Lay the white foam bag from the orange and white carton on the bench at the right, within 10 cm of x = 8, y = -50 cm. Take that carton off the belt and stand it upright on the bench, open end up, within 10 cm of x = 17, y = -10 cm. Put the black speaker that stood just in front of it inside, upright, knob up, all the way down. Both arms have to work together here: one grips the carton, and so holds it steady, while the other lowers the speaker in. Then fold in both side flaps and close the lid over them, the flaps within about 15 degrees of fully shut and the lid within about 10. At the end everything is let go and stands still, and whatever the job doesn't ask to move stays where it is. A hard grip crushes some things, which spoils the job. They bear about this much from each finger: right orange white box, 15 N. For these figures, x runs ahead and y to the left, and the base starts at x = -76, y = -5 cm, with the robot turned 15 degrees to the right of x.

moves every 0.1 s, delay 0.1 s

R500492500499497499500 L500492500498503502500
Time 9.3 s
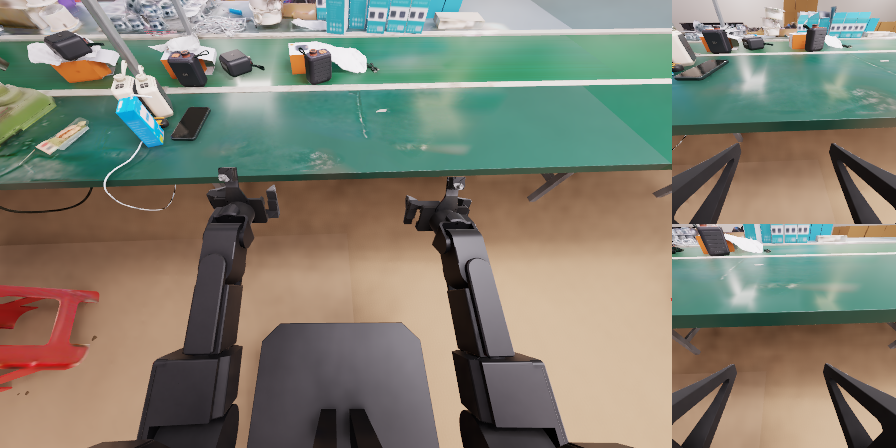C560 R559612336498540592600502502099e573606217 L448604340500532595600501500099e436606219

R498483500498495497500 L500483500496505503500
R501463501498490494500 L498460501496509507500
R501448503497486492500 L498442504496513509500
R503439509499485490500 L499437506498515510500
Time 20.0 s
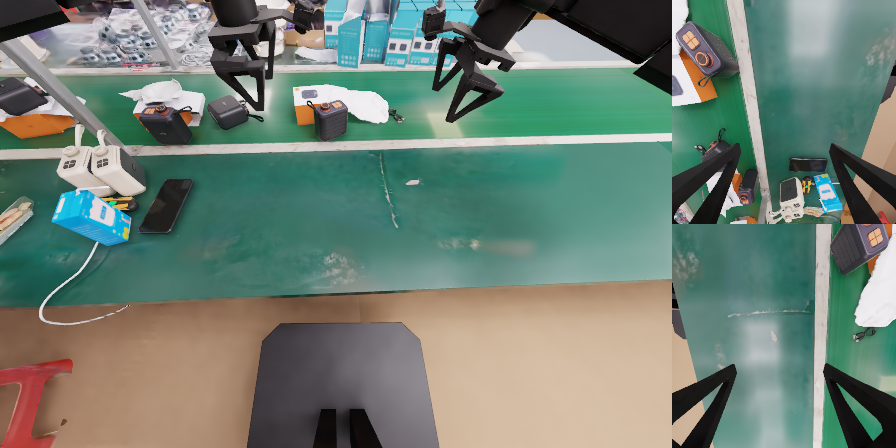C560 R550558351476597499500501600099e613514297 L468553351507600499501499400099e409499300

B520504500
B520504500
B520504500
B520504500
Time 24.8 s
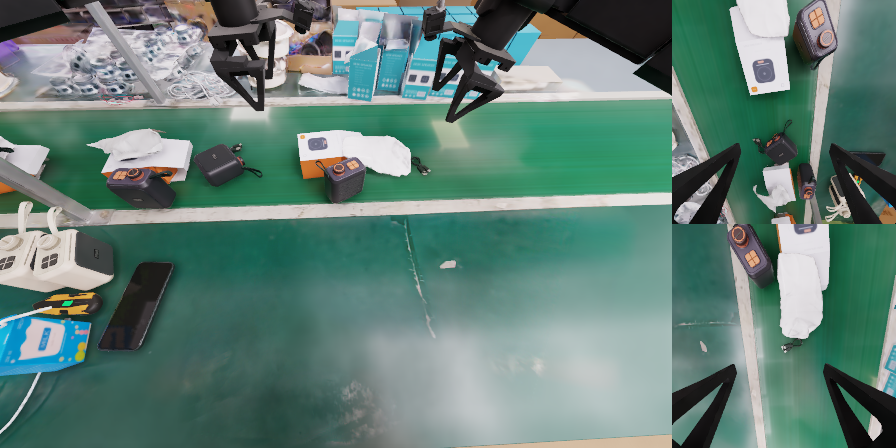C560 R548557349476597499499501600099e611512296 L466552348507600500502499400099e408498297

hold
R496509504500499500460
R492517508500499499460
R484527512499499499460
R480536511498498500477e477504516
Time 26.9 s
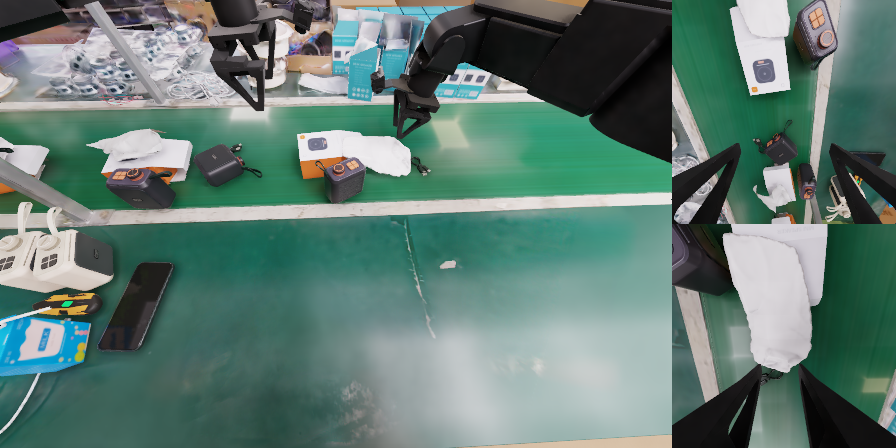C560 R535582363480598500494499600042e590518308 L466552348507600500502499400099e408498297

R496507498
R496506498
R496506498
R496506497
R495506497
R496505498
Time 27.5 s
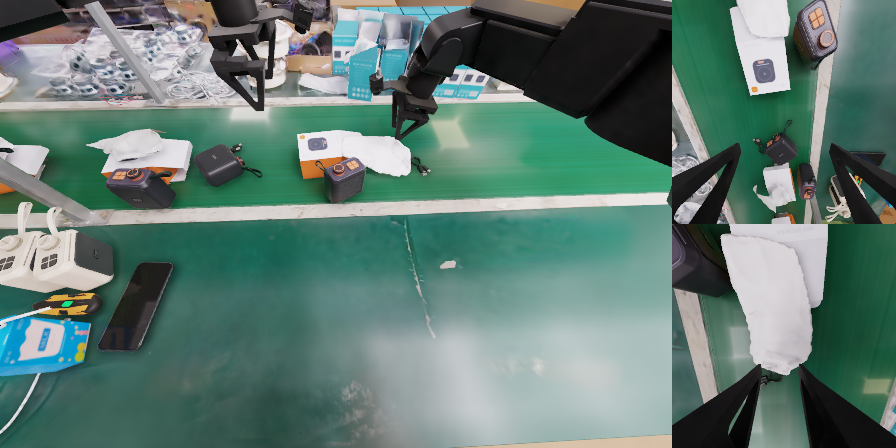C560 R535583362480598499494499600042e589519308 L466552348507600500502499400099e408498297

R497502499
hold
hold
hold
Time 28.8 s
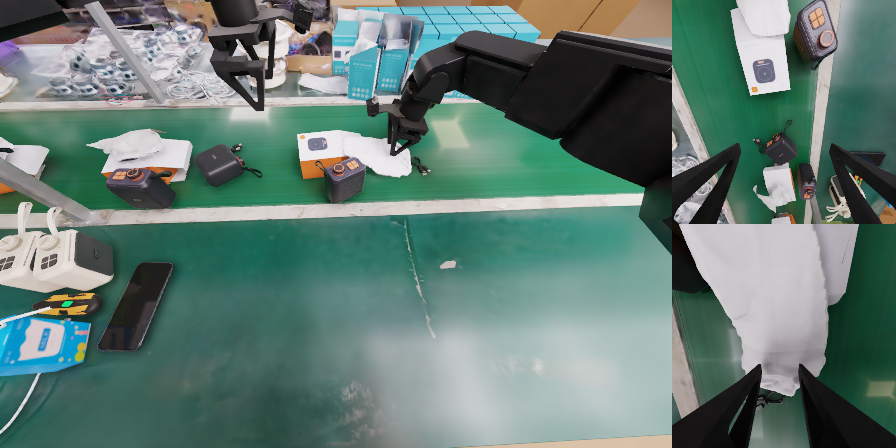C560 R534595362479598499495500600042e587526308 L466552348507600500502499400099e408498297

R499508500
R499506500
R499506500
R498507500
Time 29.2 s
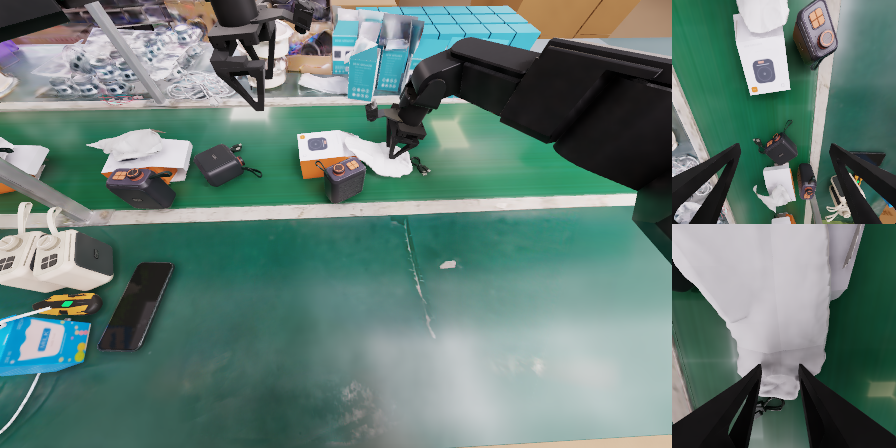C560 R534598362479598499495500600042e587527308 L466552348507600500502499400099e408498297

R499507499
R499505499
R499503499
R499502499
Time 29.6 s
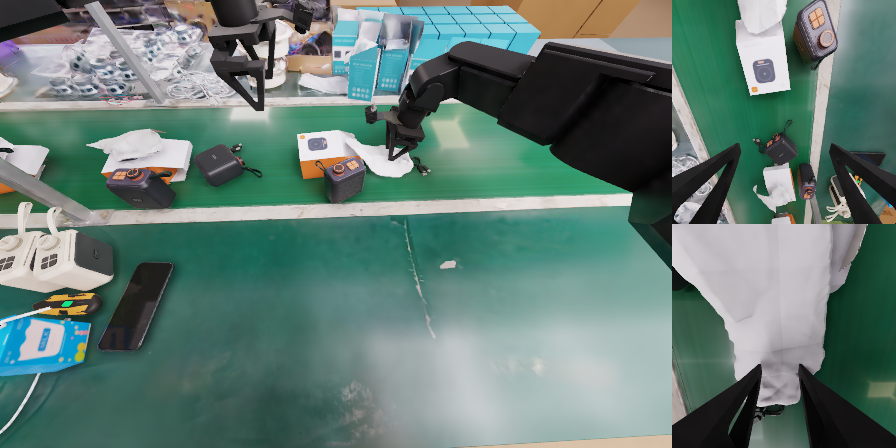C560 R534599362479598499495500600042e586528308 L466552348507600500502499400099e408498297

R499502499
R499502499
hold
R499502499
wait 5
R500500500500500500460
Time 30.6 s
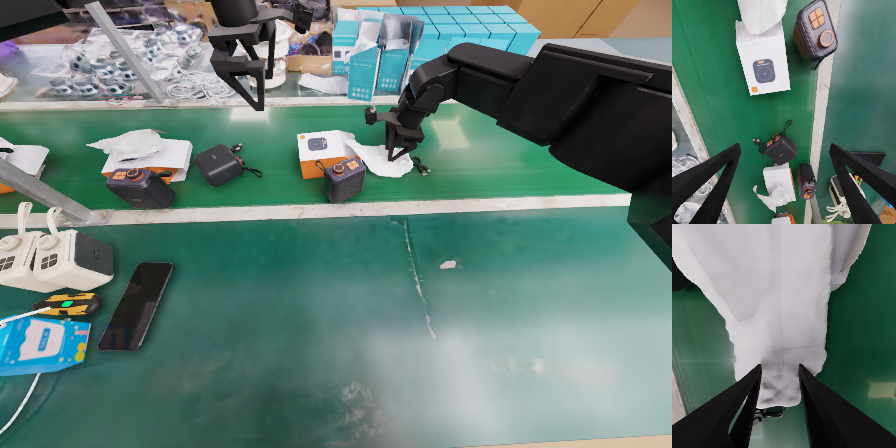C560 R534599362479598499495500600042e586528308 L466552348507600500502499400099e408498297

R500500500500500500460
R500500500500500500473
R500500500500500500479
R500500500500500500480
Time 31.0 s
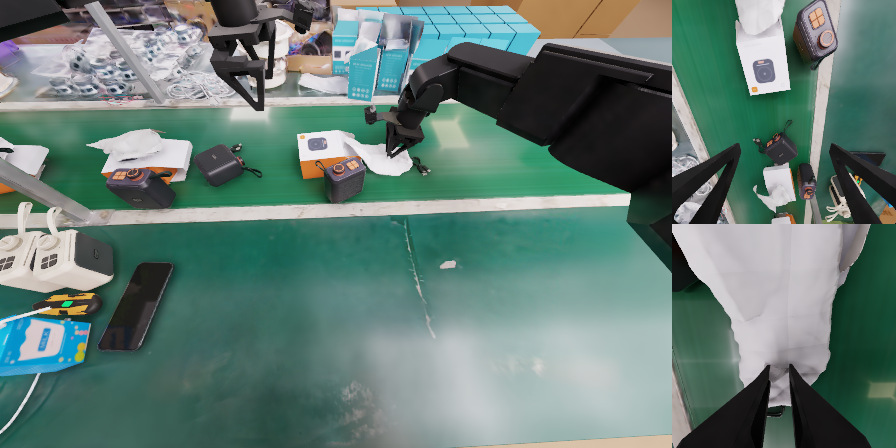C560 R534599362479598499495500600020e586528308 L466552348507600500502499400099e408498297

R500500500500499500480
hold
hold
hold
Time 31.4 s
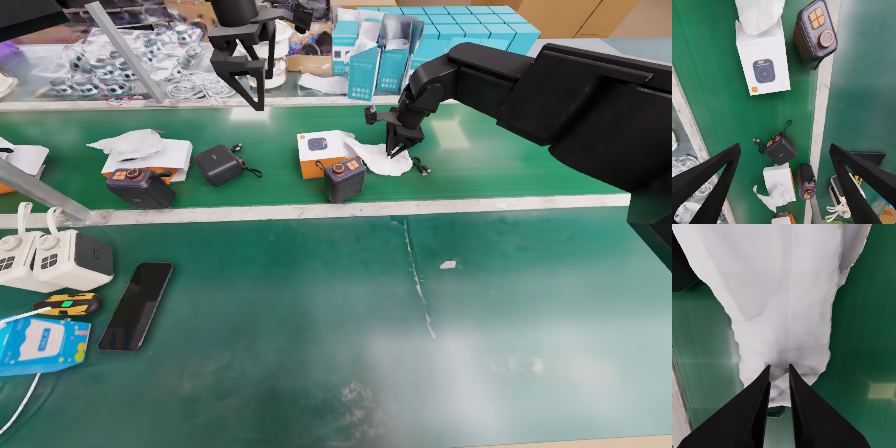C560 R534599362478598499495500600019e586528308 L466552348507600500502499400099e408497297

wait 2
R501493500
R503487500
R507474501 Le505485499
R510464500 Le506480498
R514466503502501500485 L497498501501500503500
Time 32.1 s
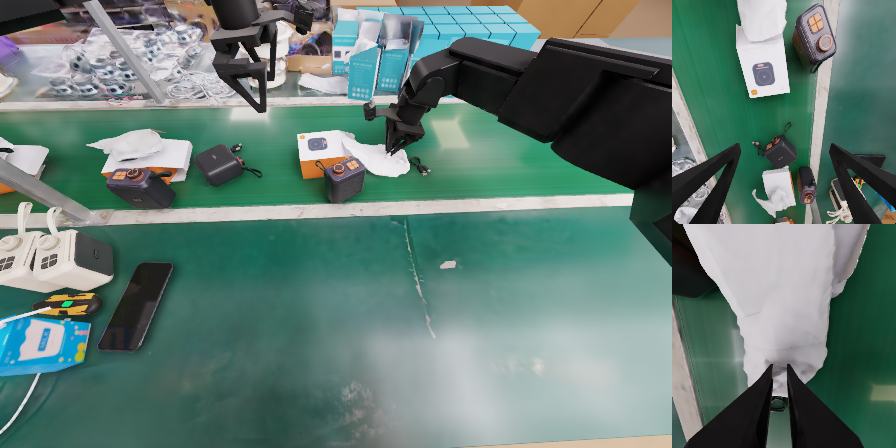C560 R533593361478598497494502600014e587525308 L465552348506600500502499400099e408496297

R517465503502501499487 L503499500
R516464501501501499487 L504501499
R515458502502500500487 L503502499e510478499
R513471503 L501502500e512474498
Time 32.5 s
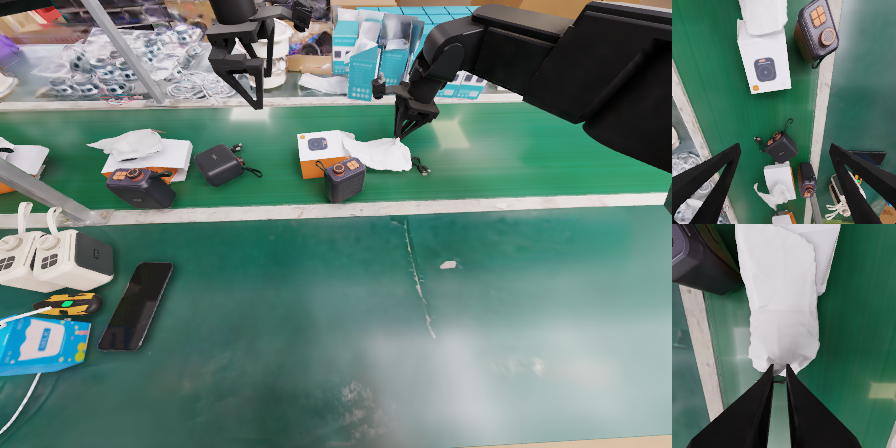C560 R536580361478598497494502600013e590518307 L467552348510599499502499400099e409492296

R514473502 L495497501501500504500
R515469500
R517458502
R514467504503502500490 Le510481498
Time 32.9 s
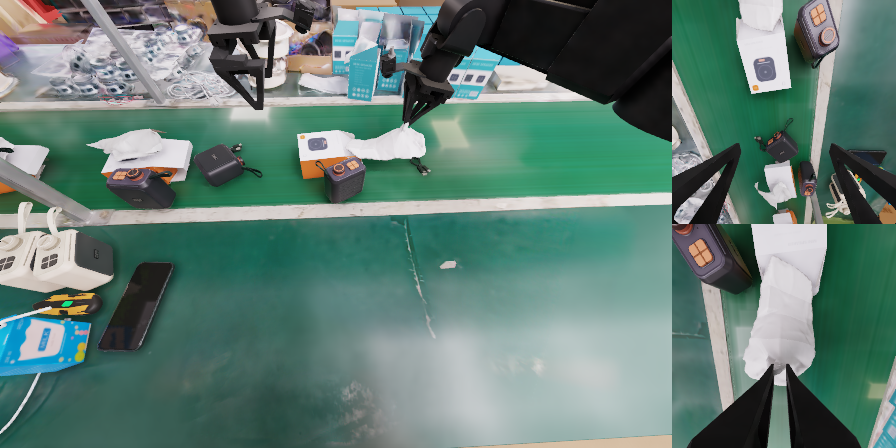C560 R539569361478598497494502600013e593511306 L466551348506600500501500400099e412487296

R515473496e512471491 L499502500e511480498
R516473487500502499490e516467487 L495498501
R520473490501502497490
R516477482502503501490
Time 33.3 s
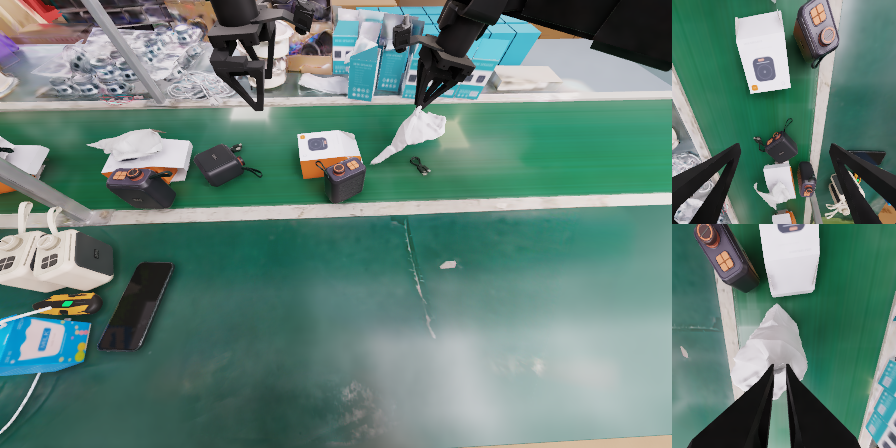C560 R543559359479598498496501600013e597502303 L466552348505600500502500400099e414483296

R513491469500505501490
R515495465500503501490e533486475
R512494464501502501490e530485474 L502503501
R511493463501503500490 L505505502
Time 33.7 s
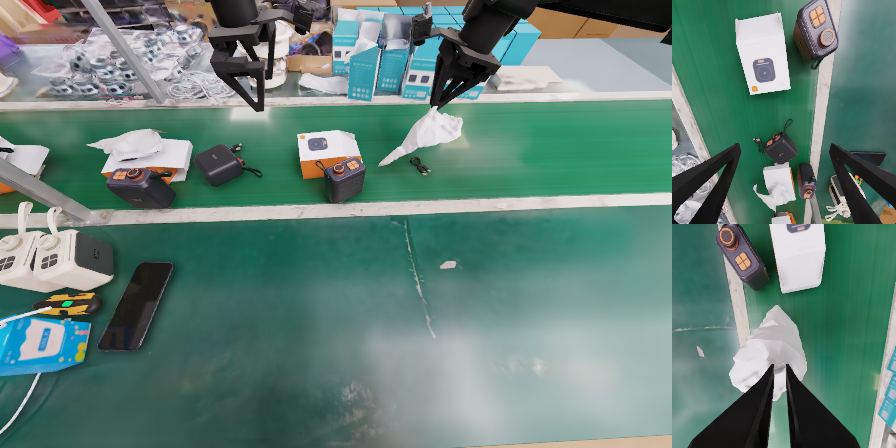C560 R546558349478597500504501600013e608498295 L466552348507600500502500400099e414483296

R511499457500503501490 L506507503
R510501471 L503507503
R508498471501501501490 L505513505501497501500
R509496469501504501490 L510521507501496502500
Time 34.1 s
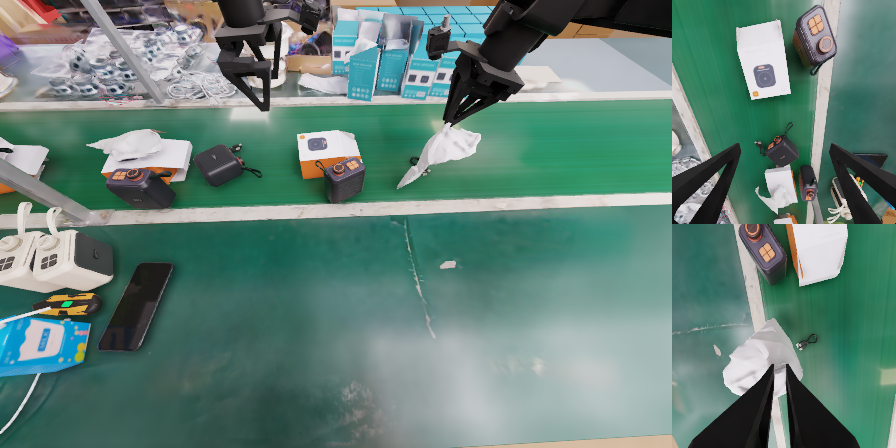C560 R549559338477597501509501600012e617496287 L469552349507600502503502400099e416483297

R513497458501504501490 L516526504500498502500
R509498472 L511518502
R507498471500501501490 L510519504500498501500
R509498468501504501490 L514523508502496502500
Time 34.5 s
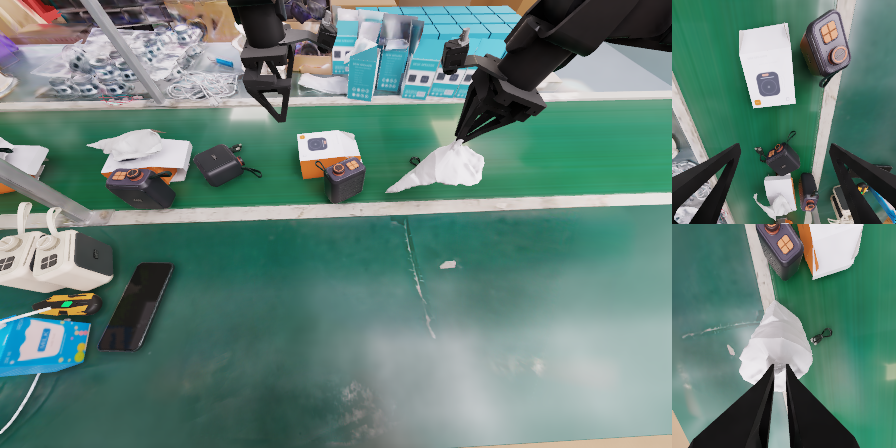C560 R551559326476597503514501599012e625497279 L474558351505600504506503400099e421486300

R513498459501505502490 L520531507501497503500
R509498471 L513522503
R507499472501502501490 L510521505500498501500
R509499468501505501490 L512523510502496501500
